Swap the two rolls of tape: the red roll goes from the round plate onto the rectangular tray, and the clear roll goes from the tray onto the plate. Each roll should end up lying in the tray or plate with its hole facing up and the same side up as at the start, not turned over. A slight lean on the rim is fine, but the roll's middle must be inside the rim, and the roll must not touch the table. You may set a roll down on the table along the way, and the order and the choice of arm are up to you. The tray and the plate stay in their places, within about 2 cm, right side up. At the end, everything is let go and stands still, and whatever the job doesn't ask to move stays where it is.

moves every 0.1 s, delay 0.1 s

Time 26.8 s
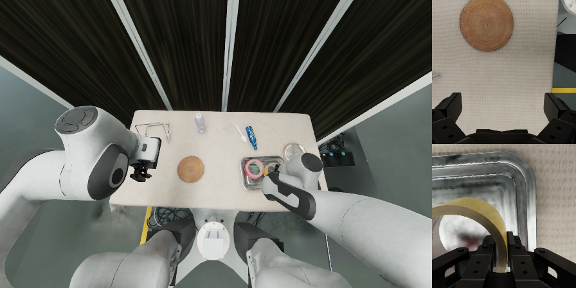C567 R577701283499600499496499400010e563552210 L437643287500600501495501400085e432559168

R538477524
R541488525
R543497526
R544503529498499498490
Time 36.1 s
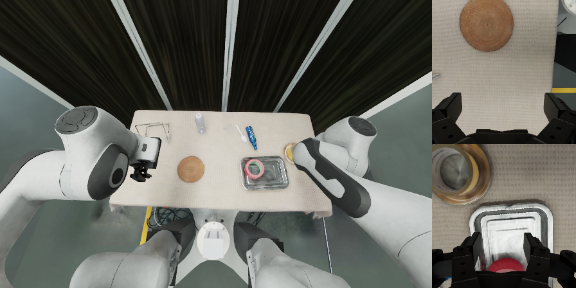C567 R596672299501600500496500400046e564551200 L437643287500600501495501400085e432559168

hold
hold
hold
hold
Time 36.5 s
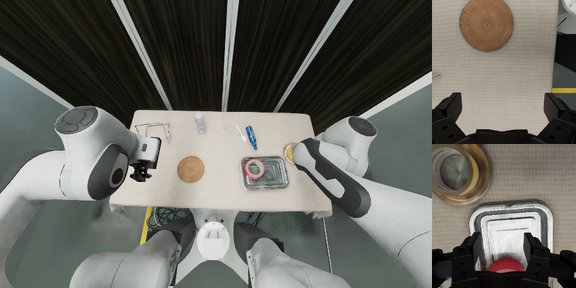C567 R596672299501600500496500400046e564551200 L437643287500600501495501400085e432559168

done
